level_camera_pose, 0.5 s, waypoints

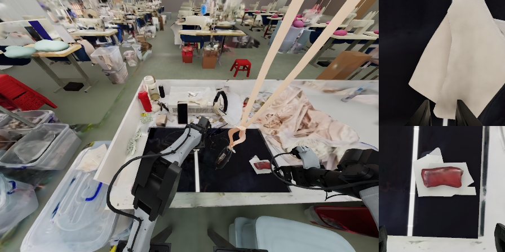R 419 459 133, 0 89 45, 100 -4 8, 98. L 35 591 318, -3 96 27, 100 1 8, 24. Camera 629, 1 78 63, 100 -1 0
R605615283500589545600496508098 L509648330497596527600501508024

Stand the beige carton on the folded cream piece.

R605615283500589546600496508098 L508640329497596526600501508024
